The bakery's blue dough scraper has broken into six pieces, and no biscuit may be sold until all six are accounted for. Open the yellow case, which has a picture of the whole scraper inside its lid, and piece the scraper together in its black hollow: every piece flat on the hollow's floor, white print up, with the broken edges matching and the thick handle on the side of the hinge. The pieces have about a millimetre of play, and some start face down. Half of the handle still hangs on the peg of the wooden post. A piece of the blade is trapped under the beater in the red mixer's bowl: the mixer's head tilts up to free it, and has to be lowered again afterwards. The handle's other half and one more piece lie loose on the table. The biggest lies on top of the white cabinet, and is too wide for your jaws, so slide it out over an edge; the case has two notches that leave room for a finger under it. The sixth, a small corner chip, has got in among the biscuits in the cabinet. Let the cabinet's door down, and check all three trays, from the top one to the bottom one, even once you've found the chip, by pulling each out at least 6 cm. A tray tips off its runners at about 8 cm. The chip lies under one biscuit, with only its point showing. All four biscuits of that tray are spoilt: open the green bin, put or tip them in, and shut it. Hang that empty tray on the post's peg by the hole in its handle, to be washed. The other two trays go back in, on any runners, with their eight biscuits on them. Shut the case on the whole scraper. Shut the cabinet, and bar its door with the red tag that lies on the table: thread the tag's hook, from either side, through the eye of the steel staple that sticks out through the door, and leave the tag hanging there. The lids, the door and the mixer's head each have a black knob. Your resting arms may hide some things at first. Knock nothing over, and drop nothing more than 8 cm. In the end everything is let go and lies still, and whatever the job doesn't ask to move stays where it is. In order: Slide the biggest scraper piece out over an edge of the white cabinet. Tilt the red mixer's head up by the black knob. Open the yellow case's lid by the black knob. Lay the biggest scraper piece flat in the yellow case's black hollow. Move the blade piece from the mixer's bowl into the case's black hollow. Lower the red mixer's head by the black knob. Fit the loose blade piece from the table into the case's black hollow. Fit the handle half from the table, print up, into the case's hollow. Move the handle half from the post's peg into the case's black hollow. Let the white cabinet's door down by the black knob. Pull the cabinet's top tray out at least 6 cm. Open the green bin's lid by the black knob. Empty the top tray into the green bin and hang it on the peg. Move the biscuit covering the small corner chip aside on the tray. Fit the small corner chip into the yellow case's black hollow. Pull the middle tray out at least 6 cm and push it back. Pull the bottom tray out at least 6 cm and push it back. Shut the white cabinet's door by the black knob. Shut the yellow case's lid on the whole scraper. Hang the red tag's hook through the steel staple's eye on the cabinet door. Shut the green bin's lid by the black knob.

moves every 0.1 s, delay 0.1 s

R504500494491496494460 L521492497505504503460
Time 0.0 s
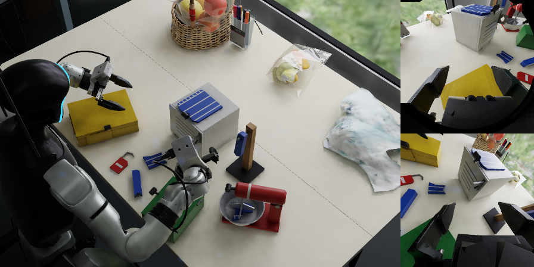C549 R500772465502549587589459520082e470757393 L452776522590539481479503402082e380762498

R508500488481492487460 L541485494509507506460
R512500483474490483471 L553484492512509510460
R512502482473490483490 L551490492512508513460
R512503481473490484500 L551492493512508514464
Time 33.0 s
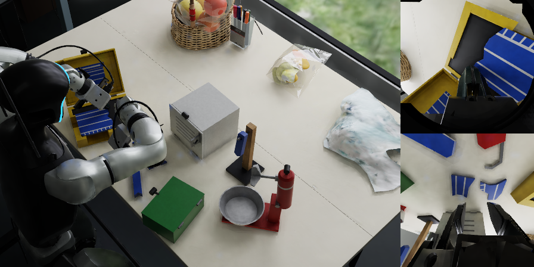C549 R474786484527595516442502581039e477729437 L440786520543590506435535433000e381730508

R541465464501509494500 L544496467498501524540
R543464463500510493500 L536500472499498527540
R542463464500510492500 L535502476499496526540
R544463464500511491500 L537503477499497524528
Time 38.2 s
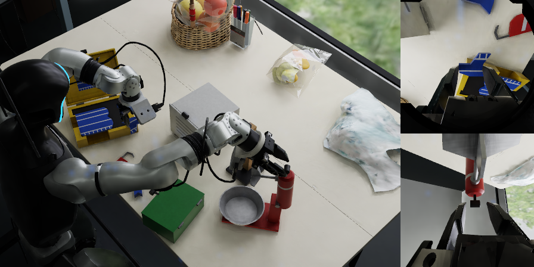C549 R553746433575564486518500598039e482715414 L454783509498600499414498450044e412729508

R502500496 L472507520498522502490
R501500498 L487520506498513502490
L499517499499505501490
L501506502
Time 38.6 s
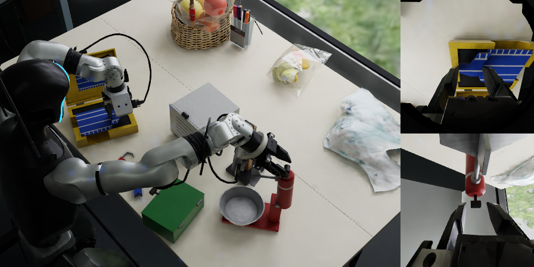C549 R554746432575564485519500598039e482716415 L446787514495600498405494468044e402727511

R500500499499500500469
R500500499499500500469
R500500499500500500483
R500500500500500500491
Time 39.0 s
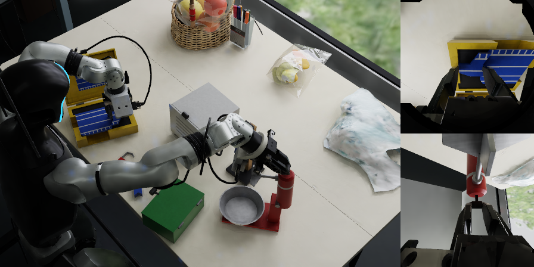C549 R554746432575564485519501598018e482716414 L446787514495600498405495468044e402728511

R500500500500500500491
R500500500500500500491
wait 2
R491499502
R483499504
R470502508
R463504511
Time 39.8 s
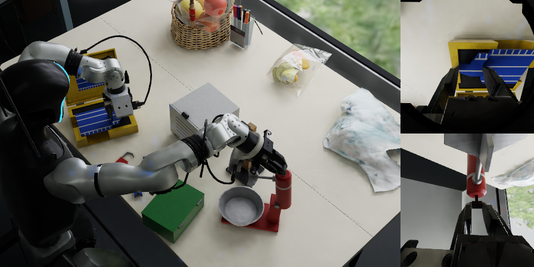C549 R549746432575564484520501598018e482715410 L447787514495600498405495468044e402728511

R460509513
R460513513501498503490
R462519512502498507490
R463523511503498511490
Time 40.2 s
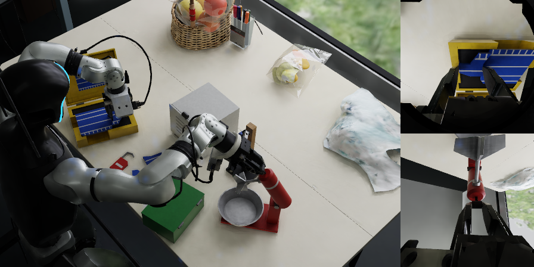C549 R537750435574565484520501598018e481715403 L447787514495600498405495468044e402728511

R466527510503499513490
R469530509503499513490
R473533508502499509490
R477535507502499504490
